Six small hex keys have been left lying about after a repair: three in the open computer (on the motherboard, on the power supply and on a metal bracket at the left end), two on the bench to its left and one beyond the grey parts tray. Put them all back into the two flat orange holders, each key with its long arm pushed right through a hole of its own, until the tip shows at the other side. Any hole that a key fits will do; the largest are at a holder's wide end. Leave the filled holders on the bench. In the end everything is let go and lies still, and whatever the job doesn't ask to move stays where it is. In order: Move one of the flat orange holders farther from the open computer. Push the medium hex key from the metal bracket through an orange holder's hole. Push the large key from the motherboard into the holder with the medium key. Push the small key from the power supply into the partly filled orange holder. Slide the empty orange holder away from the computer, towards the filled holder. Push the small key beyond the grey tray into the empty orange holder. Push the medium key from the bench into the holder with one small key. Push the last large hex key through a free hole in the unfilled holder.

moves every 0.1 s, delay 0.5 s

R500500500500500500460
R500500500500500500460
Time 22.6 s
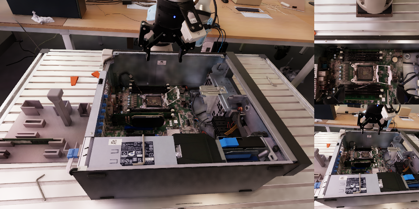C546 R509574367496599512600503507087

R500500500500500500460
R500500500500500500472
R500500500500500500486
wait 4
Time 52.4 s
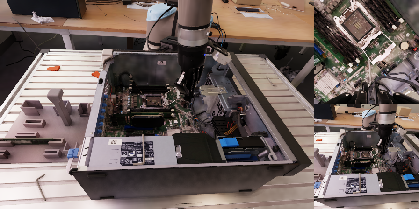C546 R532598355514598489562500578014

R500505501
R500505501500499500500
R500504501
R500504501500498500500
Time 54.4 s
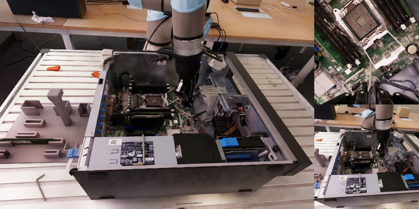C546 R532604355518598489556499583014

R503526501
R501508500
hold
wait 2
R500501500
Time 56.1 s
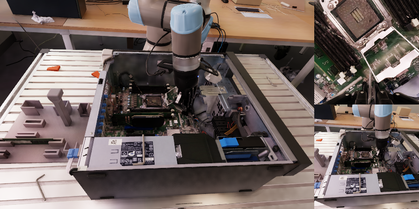C546 R533616355518598489556499583014

R500501500
hold
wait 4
R500501500
hold
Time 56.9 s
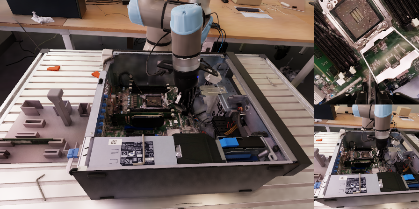C546 R533616355518598489556499583014

hold
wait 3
R500501500
hold
hold
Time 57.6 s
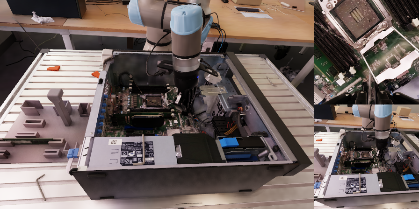C546 R533616355518598489556499583014

hold
hold
R500499500
R500498500
hold
R500500499
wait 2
R500499500499500501487
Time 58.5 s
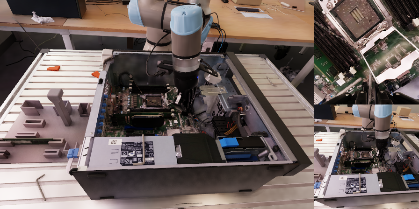C546 R533616356518598489556499583014

R500499500499500501487
R500499500500500500487
hold
hold
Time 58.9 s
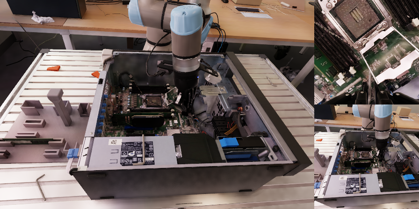C546 R533616356518598489556499583014

hold
hold
hold
hold
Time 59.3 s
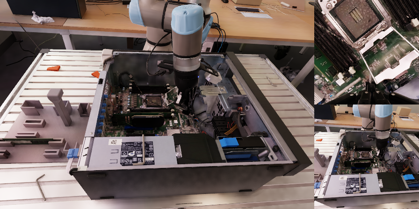C546 R533616356517598489556500583002

hold
R499482497
R499463493
R498447490
R498448490
R491460493500505501498
R484471494502509502498
R478481497503512503498
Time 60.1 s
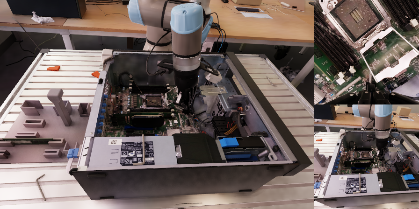C546 R533613355518598489556499583002

R478480496503512503498
R478481497503512503498
R478480497503512503498
R478480497503512503498
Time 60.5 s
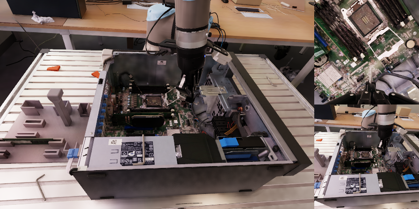C546 R531597352517598489558499581002

R478480497503512503498
R479480496503512503498
R478480497503512503498
R479480497503513502498
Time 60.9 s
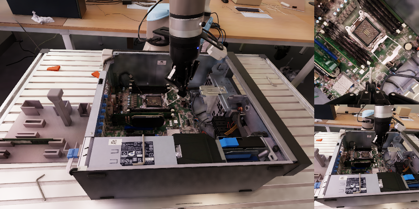C546 R524590351512599491570498572002

R478480497503513502498
R478480497503512502498
R478481497503512503498
R478481497503512503498
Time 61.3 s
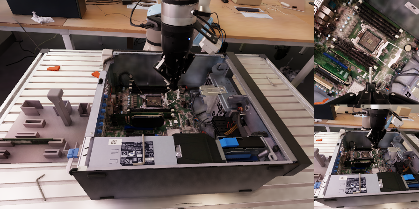C546 R516583350507600494580498560002

R479481497503512503498
R486487498502526502498
R493494499501539501498
R499500500500550500498
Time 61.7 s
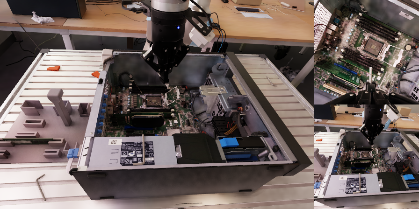C546 R508576349503600497588499547002

R500500500500549499498
R500500500500532499498
R500500500500514500498
hold
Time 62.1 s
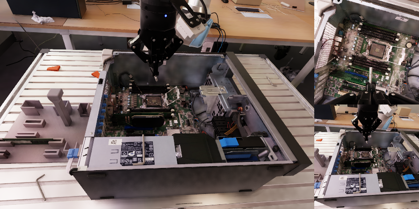C546 R502570349500600500597500525002

hold
hold
hold
R495500499500503500498
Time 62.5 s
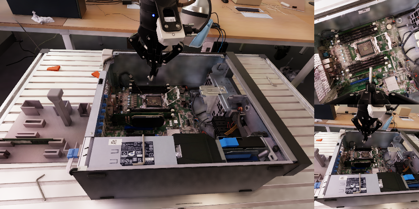C546 R502570349500600500597500475002

R482500499500510500498
R462499499500522500498
R442499501500533500498
R426499506500542500498
R414500513500549500498
R405499522500555500498
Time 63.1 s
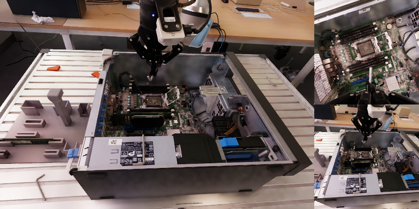C546 R501570349500600500596500473002

R402500532500558500498
R403500542500558500498
R408500550499557500498
R417499554499553500498
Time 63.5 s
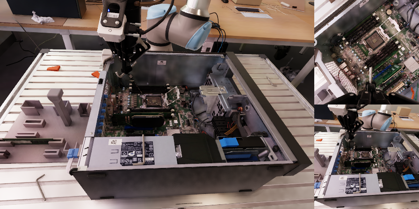C546 R476570351500600500572500430002

R429500555500548500498
R443500550500541500498
R457500541500532500498
R474500527500519500498
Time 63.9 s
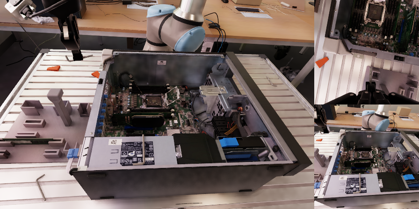C546 R446570362500600501516501401002

R488500512500508500498
R498500503
hold
hold
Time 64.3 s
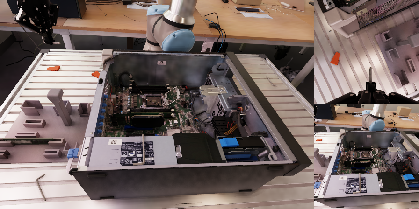C546 R422570381500600500460500409002

hold
R495506504501503500498
R483521515503512501498
R467543532505523502498
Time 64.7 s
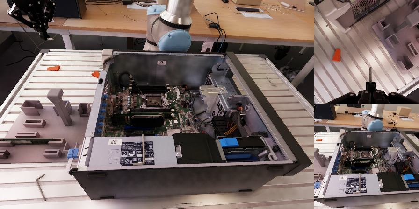C546 R417570386500600500449500414002

R457563549507534503498
R456575562509540504498
R462579570510544505498
R473576572510543506498
R484567568509540506498
R493553555507532505498
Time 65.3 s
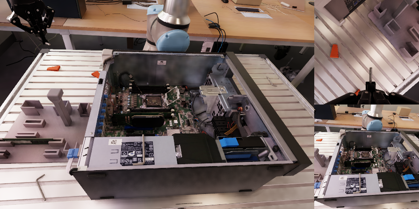C546 R410579393498600504434502425002

R498534536505521503498
R501516516502509501498
R501505505
hold
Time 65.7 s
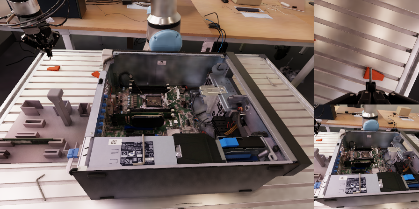C546 R397606417497598517405503468002

hold
hold
hold
R501503499
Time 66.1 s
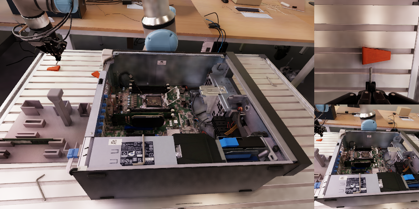C546 R396618429498597523400500492002

R501506499
R501508498
R501506498
R501502499
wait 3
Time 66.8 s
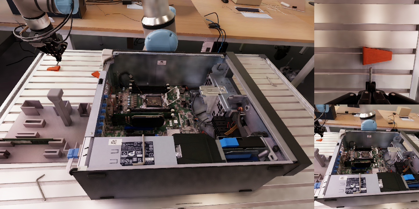C546 R396619429499597523400500492002

R500500500500500500514
R500500500500500500512
R500501501497500500512
R500501502495501500500
R499500503494501500500
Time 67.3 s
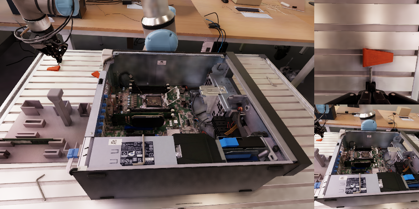C546 R396620429499597523400500492002

R499499502495500500500
R500500502495500500500
R500500502494500500500
R500500502494501500500
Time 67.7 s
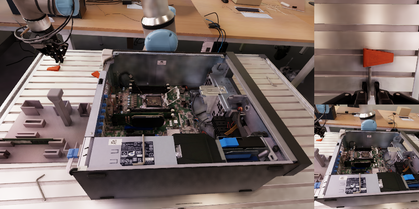C546 R396620429499598521400500492014

R499499503494500499500
R500500502496500499500
R499500502496500499500
R499499502495500500500
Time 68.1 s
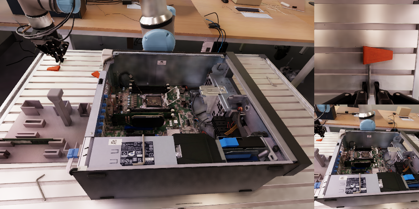C546 R396620430499599514400500493014

R499499503494500500500
R499499503494500500500
R500500502496500500500
hold
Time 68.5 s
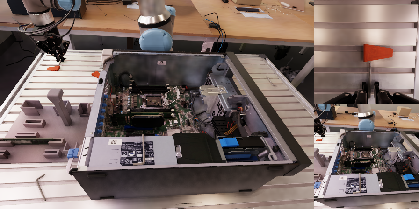C546 R396620431500600508400501493014

hold
hold
hold
R500501500
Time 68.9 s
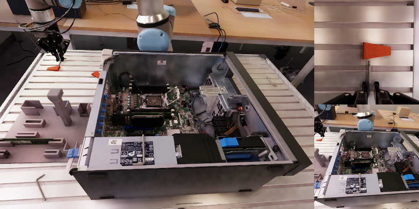C546 R396620432500600501400500493014

R501501500
R502502501
R502502501
hold
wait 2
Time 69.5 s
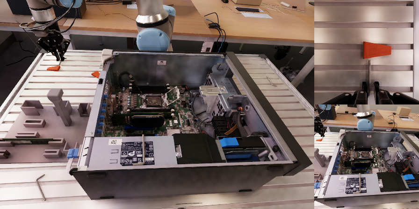C546 R396620432500600500400500493014

hold
hold
R500501500
hold
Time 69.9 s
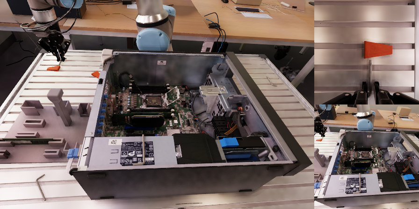C546 R397621432500600500400500493014

hold
hold
hold
hold
R500501500
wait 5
R500501500
hold
hold
hold
hold
R500499500
R500497500
R500498500
R499499500
hold
hold
R499500500500500500486
R499500500500500500486
R499500500500500500487
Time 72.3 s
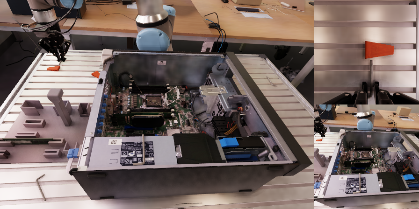C546 R397621432500600500400500493014

hold
hold
hold
hold
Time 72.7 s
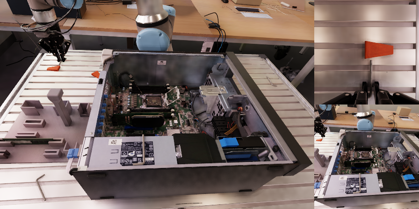C546 R397621432500600500400500493008

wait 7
R499498498
R498497496
R498497496
R499498498
hold
hold
hold
hold
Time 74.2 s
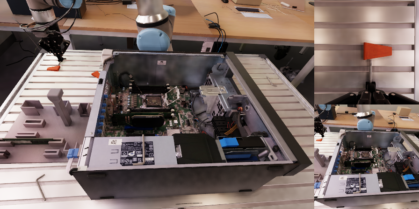C546 R396620431500600500400500493002

hold
hold
hold
hold
hold
R500500500501500500498
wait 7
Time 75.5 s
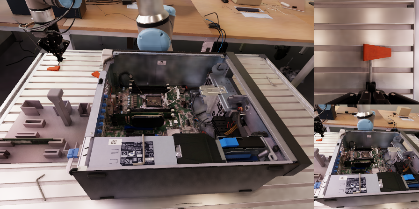C546 R396620431500600501400500493002

hold
R500500499
hold
R501500497
R501500497
R501500496
R500500498
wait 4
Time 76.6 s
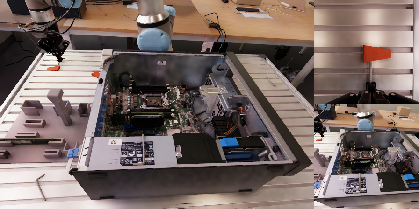C546 R396620430500600501400500493002

R501500497
R501500494
R501500493
R501500494
R501500495
R501500495
R500500496
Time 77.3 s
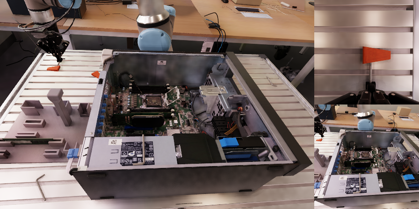C546 R396620429500600501400500493002

R500500496
R500500496
R501500496
R500500497
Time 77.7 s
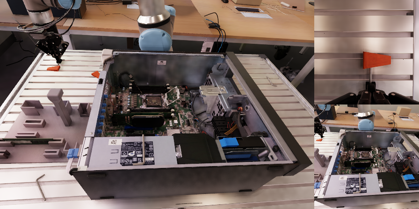C546 R396620427500600501400500493002

R500500497
R500500497
R501500497
R501501497
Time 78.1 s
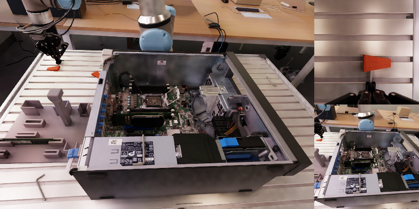C546 R396620426500600501400500493002

R501501497
R500501497
R500500497
R500500497
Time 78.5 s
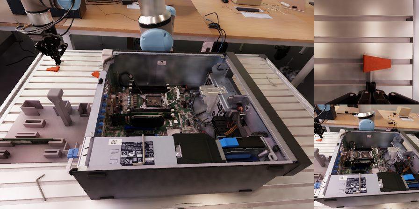C546 R396620425500600501400500493002

R500500497
hold
hold
hold
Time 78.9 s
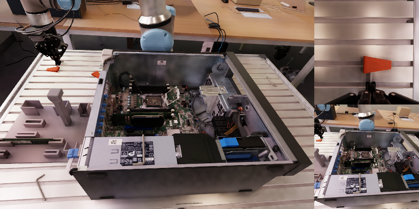C546 R397620424500600501400500493002

hold
R500500499
R500500498
R500500497
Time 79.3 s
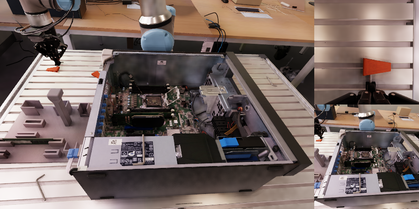C546 R397620423500600501400500493002

R500500497
R500500497
R501500497
R501500497
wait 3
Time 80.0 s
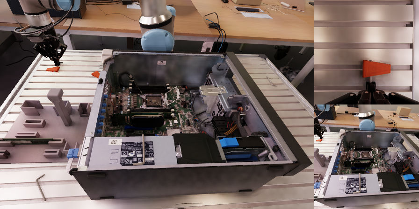C546 R396620422500600501400500493002

hold
R500500500500500500514
R500500500500500500513
R500500500500500500513
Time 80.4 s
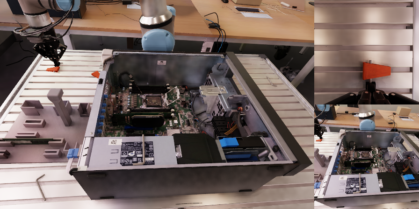C546 R397620421500600501400500493002

hold
hold
hold
hold
hold
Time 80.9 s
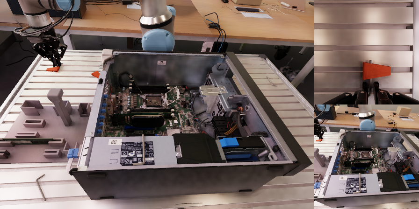C546 R397620421500600501400500493014

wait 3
R500493500
R500486500
R502480494500496500500
R505480487500491500500
R508480482500488500500
R508480481500488501500
R508481482500488501500
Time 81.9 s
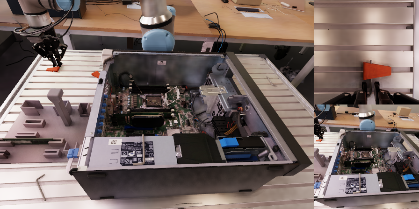C546 R397619421500600501400500493015

R508481481500488500500
R508481482500488500500
R507480481500488500500
R508481482500488500500
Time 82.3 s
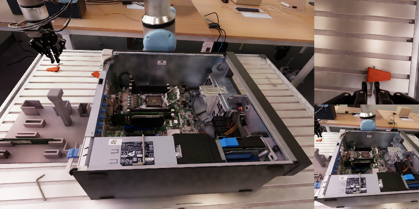C546 R399612417501600501401501483015

R507480481500488500500
R508481481499488500500
R508480481499488501500
R508481481499488500500
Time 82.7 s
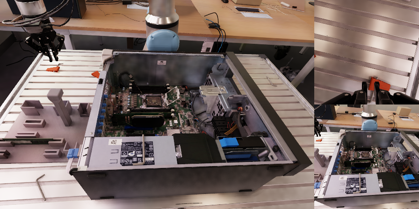C546 R402606410500600501405501468015

R508480481500488501500
R508481481500488500500
R508480482500488500500
R508480482500488500500
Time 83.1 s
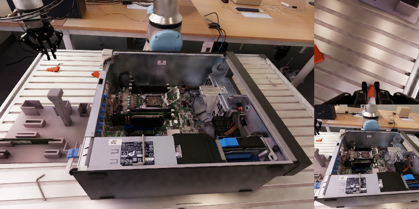C546 R405599403501600501411501455015

R508480482500488500500
R508481481500488501500
R508481481500488500500
R508481481500488501500
